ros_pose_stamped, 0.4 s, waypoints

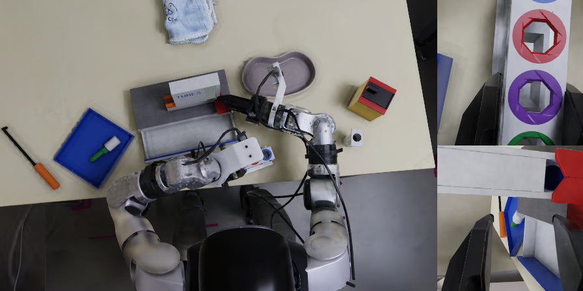R 335 5 98, 38 91 -18, 8 -23 -97, 34. L 202 -27 40, 15 -54 -83, -96 -27 1, 30. Camera 114 31 921, 15 -1 -99, -7 -100 0
right_pose: {position: {x: 0.3352, y: 0.0050, z: 0.0976}, orientation: {x: -0.764, y: 0.088, z: -0.175, w: 0.615}}
right_gripper: {position: 0.0338}
left_pose: {position: {x: 0.2019, y: -0.0274, z: 0.0400}, orientation: {x: 0.763, y: -0.576, z: 0.232, w: 0.179}}
left_gripper: {position: 0.0301}

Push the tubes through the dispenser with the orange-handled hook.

right_pose: {position: {x: 0.3351, y: 0.0051, z: 0.0978}, orientation: {x: -0.763, y: 0.088, z: -0.175, w: 0.616}}
right_gripper: {position: 0.0339}
left_pose: {position: {x: 0.2018, y: -0.0274, z: 0.0400}, orientation: {x: 0.763, y: -0.576, z: 0.234, w: 0.179}}
left_gripper: {position: 0.0455}
